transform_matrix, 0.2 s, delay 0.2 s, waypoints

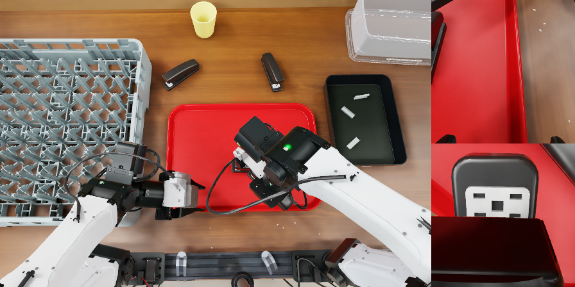R 169 -98 118, -6 -4 -100, 68 -74 -1, 29. L 151 67 107, -4 -87 -50, -100 4 0, 47. Camera 64 30 785, 31 0 -95, -2 -100 0
right matrix: 0.735 0.676 -0.058 0.169 0.675 -0.737 -0.035 -0.098 -0.066 -0.013 -0.998 0.118; gripper: 0.029
left matrix: -0.015 -0.999 -0.035 0.151 -0.498 0.038 -0.867 0.067 0.867 0.004 -0.498 0.107; gripper: 0.047

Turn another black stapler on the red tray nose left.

right matrix: 0.411 0.910 -0.046 0.172 0.910 -0.413 -0.037 -0.091 -0.053 -0.027 -0.998 0.082; gripper: 0.000
left matrix: -0.014 -0.999 -0.044 0.142 -0.481 0.046 -0.875 0.067 0.876 0.009 -0.482 0.104; gripper: 0.048
